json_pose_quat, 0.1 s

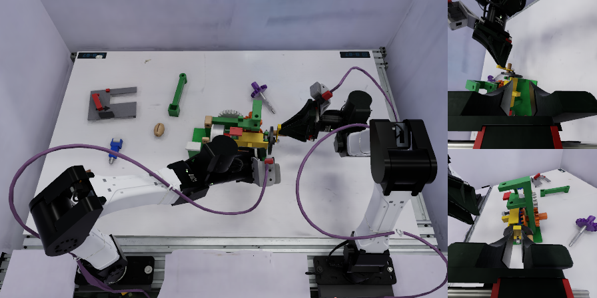R 361 -142 139, 11 99 -1, 97 -11 -23, 15. L 249 -82 163, 36 -85 -39, -82 -9 -57, 35. Camera -155 3 955, 48 2 -88, 0 -100 -2
{"right": {"position": [0.361, -0.142, 0.139], "rotation": [0.525, -0.580, -0.410, -0.468], "gripper": 0.015}, "left": {"position": [0.249, -0.082, 0.163], "rotation": [0.139, 0.506, -0.662, 0.536], "gripper": 0.035}}

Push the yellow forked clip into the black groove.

{"right": {"position": [0.361, -0.141, 0.137], "rotation": [0.524, -0.581, -0.409, -0.469], "gripper": 0.000}, "left": {"position": [0.250, -0.082, 0.163]}}
